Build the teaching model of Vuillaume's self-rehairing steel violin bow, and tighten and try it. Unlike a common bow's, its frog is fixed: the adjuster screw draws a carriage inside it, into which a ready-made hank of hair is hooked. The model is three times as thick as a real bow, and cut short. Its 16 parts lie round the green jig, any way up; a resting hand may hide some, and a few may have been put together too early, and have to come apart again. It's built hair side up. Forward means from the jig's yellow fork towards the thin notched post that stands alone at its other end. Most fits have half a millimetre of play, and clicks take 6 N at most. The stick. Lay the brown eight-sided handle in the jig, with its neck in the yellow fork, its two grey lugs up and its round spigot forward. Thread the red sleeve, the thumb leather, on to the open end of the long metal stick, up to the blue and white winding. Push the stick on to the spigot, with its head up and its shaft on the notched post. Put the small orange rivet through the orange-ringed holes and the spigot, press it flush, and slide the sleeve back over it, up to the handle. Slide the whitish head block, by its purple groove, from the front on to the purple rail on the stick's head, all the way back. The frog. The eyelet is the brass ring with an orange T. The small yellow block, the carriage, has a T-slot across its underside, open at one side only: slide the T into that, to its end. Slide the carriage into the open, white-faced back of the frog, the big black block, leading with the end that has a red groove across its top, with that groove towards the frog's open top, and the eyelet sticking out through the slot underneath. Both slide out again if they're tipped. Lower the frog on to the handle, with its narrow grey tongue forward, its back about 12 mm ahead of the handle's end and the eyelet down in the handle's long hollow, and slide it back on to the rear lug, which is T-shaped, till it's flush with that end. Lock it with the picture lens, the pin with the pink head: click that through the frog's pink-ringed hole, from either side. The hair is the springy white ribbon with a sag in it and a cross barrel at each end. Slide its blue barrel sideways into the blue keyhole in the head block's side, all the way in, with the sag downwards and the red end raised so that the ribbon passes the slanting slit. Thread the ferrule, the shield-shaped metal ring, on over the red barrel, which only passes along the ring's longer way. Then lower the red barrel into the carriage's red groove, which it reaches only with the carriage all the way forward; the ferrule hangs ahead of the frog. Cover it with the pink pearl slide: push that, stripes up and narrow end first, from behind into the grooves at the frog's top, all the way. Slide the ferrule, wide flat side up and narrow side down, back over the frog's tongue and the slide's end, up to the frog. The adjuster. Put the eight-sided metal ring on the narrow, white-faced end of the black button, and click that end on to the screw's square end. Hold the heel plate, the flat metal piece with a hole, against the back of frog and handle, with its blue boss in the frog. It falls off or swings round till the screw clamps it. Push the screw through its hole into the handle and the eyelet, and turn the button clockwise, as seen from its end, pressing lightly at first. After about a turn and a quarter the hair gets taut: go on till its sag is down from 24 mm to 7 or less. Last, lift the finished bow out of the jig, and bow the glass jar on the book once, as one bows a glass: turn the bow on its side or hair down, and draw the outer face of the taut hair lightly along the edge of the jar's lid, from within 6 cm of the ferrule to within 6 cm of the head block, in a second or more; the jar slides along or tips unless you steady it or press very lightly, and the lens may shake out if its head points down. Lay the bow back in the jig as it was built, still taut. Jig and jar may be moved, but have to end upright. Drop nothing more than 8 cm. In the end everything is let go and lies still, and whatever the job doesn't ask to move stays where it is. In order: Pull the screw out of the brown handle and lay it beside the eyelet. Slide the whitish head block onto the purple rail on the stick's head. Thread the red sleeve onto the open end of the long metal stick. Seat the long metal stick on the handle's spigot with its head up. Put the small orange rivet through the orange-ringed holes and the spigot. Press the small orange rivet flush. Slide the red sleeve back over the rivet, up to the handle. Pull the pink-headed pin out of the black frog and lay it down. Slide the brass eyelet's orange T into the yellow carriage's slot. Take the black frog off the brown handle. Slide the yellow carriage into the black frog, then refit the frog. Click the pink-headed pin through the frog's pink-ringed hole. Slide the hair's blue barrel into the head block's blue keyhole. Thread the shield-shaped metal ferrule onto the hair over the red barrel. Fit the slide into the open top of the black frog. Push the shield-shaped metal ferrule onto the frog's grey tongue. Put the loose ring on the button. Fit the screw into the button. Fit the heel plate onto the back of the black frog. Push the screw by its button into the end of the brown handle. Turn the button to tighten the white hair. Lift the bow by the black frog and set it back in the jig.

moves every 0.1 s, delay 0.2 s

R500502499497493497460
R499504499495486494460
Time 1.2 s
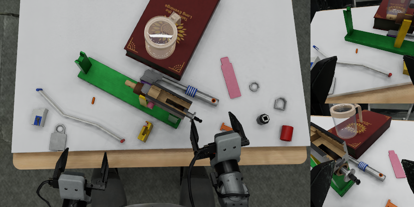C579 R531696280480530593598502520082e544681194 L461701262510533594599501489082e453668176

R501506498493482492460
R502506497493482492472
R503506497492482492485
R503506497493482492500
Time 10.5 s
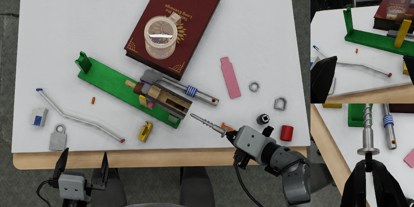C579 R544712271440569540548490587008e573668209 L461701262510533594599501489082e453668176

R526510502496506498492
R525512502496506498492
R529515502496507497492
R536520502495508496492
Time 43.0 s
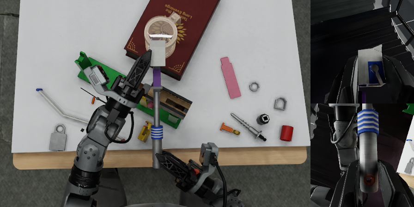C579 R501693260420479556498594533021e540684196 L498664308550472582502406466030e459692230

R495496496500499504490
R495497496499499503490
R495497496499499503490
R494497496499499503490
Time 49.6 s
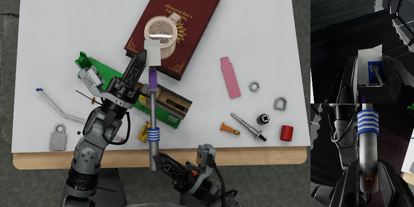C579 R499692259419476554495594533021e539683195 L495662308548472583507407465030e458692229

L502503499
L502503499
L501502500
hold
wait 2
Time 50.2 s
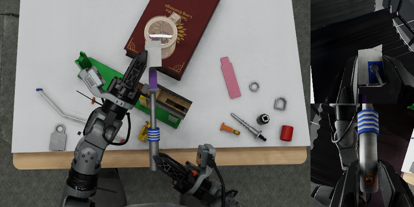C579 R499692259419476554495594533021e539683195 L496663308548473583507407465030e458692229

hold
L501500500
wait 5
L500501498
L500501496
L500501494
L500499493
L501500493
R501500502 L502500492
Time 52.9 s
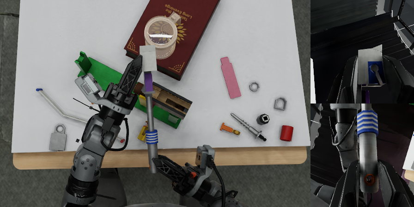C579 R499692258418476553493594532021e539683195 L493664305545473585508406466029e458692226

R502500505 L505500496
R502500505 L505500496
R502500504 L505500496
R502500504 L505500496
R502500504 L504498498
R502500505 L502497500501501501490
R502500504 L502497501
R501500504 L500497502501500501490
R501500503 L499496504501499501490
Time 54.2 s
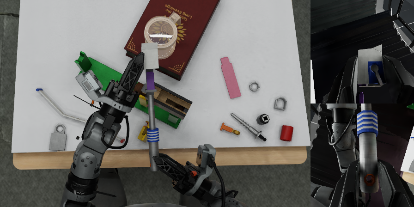C579 R499692259419477554495594533021e539683195 L494662306546473585509407465029e458692228

hold
hold
hold
hold
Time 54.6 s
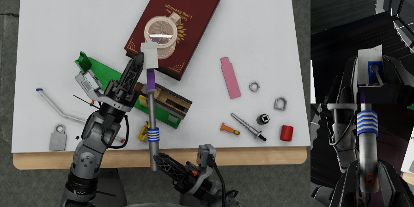C579 R500692259419476554495594533021e539683195 L494662306546473585509407465029e458692228

hold
L500501501
L501501501501501499490
L501500501
L502499501
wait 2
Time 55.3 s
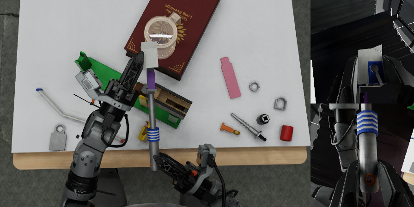C579 R500692259419476554495594533021e539683195 L494662307546472584509407464029e458692228

hold
hold
hold
L500499499
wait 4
L500501497
L500502495
L501503493
L502502492
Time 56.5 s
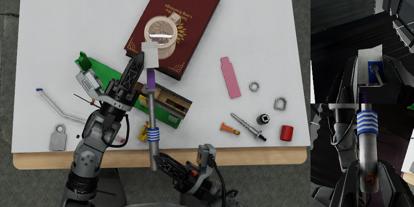C579 R500692259419476554495594533021e539683195 L494663307546472584508407465029e458692228

L503502492
L505502491
R501500502 L506503492500503501490
R501500503 L507502493500504501490
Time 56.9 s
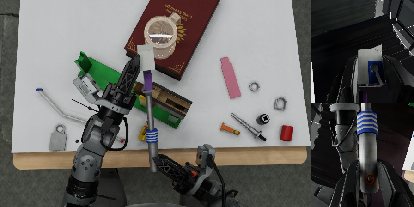C579 R499692258419476553493595532021e539683195 L492663305542471586508407465029e458693225

R501500504 L508502494500504501490
R501500504 L509502495500504501490
R501500504501503499490 L509503495500504501490
R501500504501503499490 L508503495500504502490
R501500504501503499490 L508503495500504502490
R502500504 L508503495500504501490
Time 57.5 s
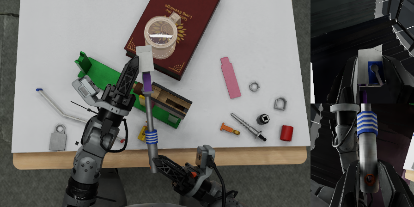C579 R499692258419476553493595532021e539683195 L491663305542471586508407465029e458693225

R502500504 L508503495500504501490
R502500504 L507502498499503502490
R501501504 L505501500499502502490
R501501504 L505501501499502502490
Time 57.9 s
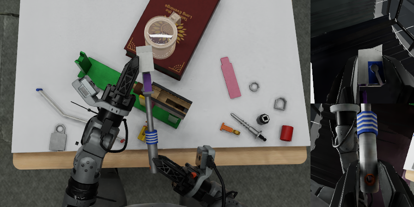C579 R499692258419476553493595532021e539683195 L492663305542471586508407464030e458693225

R501501503 L502500503
R501501503 L500499505499500502490
L499500505
L497501504
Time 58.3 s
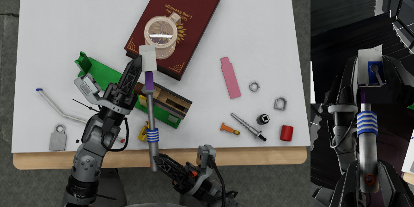C579 R500692259420476555494594533021e539683195 L493662305545472585509407464030e458692226

L498502502
L499502502
L499502501
L499502501
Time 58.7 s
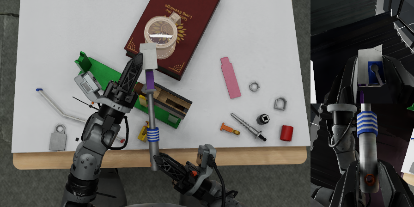C579 R500692259420476555495594533021e539683195 L493662306545473585510407465030e458692227

L499502501
L499502501
L499502501
L499502501
L499502501
L499502501
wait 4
L501500501
L502501501500501499490
L503501501
L504500501500502498490
L504499501
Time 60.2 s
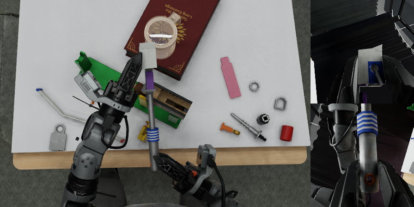C579 R500692259420476555495594533021e539683195 L493663307544473586510407465030e458692227

L503498500
L503498499
L502498499
L502498499
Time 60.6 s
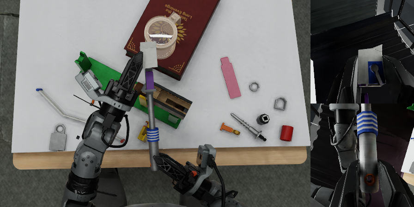C579 R500692259420476555495594533021e539683195 L493663307545473585509407466030e458692228

L502498499
L502498499
L502498499
L502498499
L502498499
L501499500
L501499500
hold
hold
hold
L501499499
L502499499
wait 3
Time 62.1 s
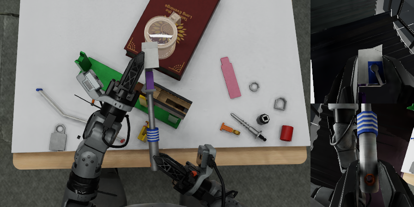C579 R500692259420476555495594533021e539683195 L494662307545473585508406466030e458692228

hold
L499500500
L498500501
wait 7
L500502498
L501502496
L501502494
L501501493
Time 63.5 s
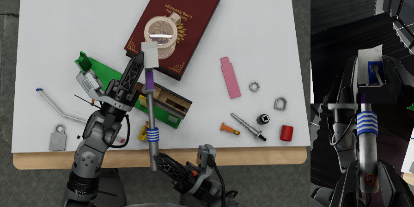C579 R500692259420476555495594533021e539683195 L494663307545473585508406466030e458692227

L502501493
L503501492
R501499502 L504500493
R501499502 L505500494
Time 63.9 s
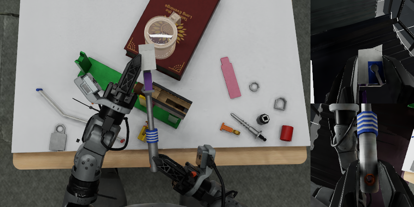C579 R499692258419476554494594532021e539683195 L492663306543472586507406466030e458693226

R501499503 L506501495501503501490
R501499503 L506501495501503501490
R501499503 L506501495501503501490
R502500503 L506502496
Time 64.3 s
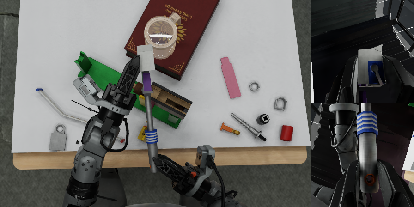C579 R499692258419476553493594532021e539683195 L492663305542471586507407465030e458693225

R501500503 L506502496
R501500503 L506502496
R501500503 L505503496499501502490
R501500503 L504503495
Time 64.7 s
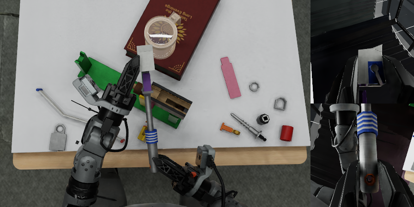C579 R499692258419476553493594532021e539683195 L492663305542471586507407465030e458693225

R501500503 L504503495
R502499504 L505502495
R502499504 L506501495
R502499504 L506502495
R502499504 L506502495
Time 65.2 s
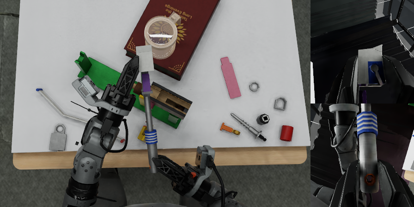C579 R499692258419476553493595532021e539683195 L491663305541472587509406466030e458693225

R502499504 L506501496
R502499504 L506501496
R502499504 L506501495
R502499504 L505500498500502501490
R502499504 L503499500
R502499504 L502499501500501501490
R501498502 L499499504
L496499507499498500490
L496499506
L496501503
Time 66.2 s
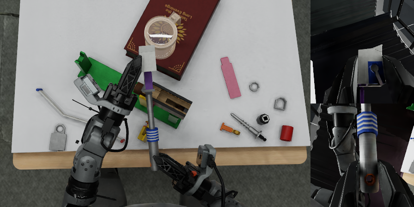C579 R500692259420477555495594533021e539683195 L492662306544472585509407465030e458692226

L498501501
hold
hold
hold
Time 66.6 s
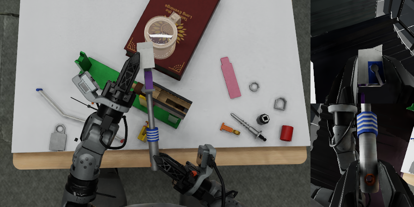C579 R500692259420476555495594533021e539683195 L492662306543472586510407465030e458692227

L502500500
L504498500500502499490
L504498499
L503500497
L502501497
L502501496
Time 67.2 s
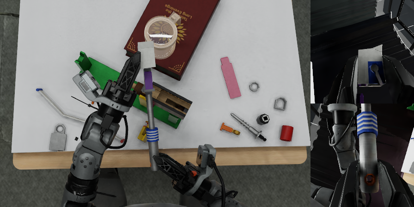C579 R499692259420476555495594533021e539683195 L492662306543472586509407465030e458692227

L502500496
L502499497
L502499498
L502499498
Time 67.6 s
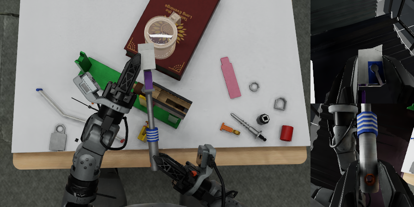C579 R499692259420476555495594533021e539683195 L492662306544473586508406466030e458692226

L502499498
L501499498
hold
L501499499
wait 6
L501500499
L500501498
L500502498
L500502499
hold
hold
